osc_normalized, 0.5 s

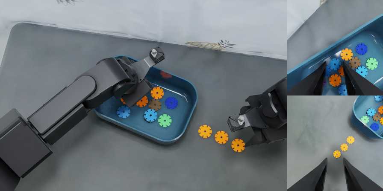R 367 -174 99, -26 34 -90, 88 46 -8, 38. L 476 72 23, 28 -32 -91, -73 -68 2, 40. Camera 100 10 1030, 33 5 -94, 15 -99 0

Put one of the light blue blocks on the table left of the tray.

[0.000, 0.000, 0.000, 0.000, 0.000, 0.000, 0.24, 0.004, -0.018, -0.059, 0.000, 0.000, 0.000, 0.20]
